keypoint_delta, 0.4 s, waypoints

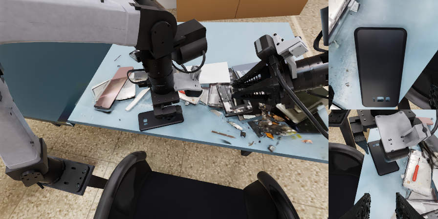R 133 291 217, -87 48 14, 16 1 99, 28. L -40 382 248, -1 100 -1, 18 -1 -98, 94. Camera 452, -10 85 52, 99 12 0

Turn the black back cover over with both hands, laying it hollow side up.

R500500500500502495502503504 L499516502498500508502500492
